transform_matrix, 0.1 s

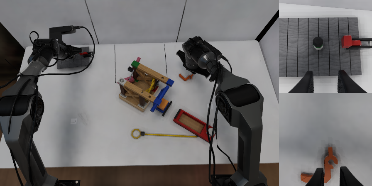R 478 -228 71, 17 -21 -96, -75 -66 1, 17. L 553 319 119, 51 2 -86, 6 -100 2, 24. Camera 1 4 861, 43 1 -90, -3 -100 -2
right matrix: 0.640 -0.750 0.168 0.478 -0.721 -0.662 -0.205 -0.228 0.265 0.010 -0.964 0.071; gripper: 0.017
left matrix: 0.860 0.065 0.507 0.553 0.065 -0.998 0.017 0.319 0.506 0.019 -0.862 0.119; gripper: 0.024

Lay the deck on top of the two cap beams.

right matrix: 0.622 -0.765 0.168 0.479 -0.738 -0.644 -0.200 -0.232 0.261 0.000 -0.965 0.072; gripper: 0.015
left matrix: 0.857 0.099 0.505 0.576 0.086 -0.995 0.050 0.332 0.508 0.001 -0.862 0.095; gripper: 0.025
